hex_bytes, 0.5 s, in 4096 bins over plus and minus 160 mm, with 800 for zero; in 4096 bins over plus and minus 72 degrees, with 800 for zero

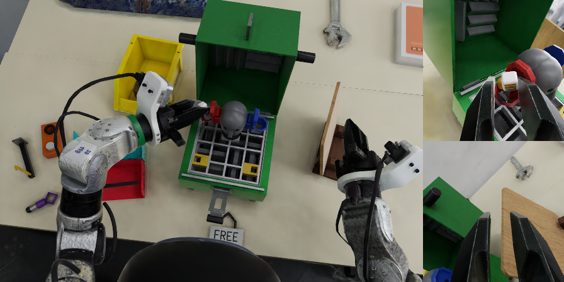R 232 493 238, 12 16 98, 69 69 -20, 14. L -23 523 296, 80 28 53, 60 -31 -74, 17. Camera 683, 0 92 40, 100 0 0

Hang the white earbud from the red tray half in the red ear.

800800800800800800D807B77FA81381A7FA803F89
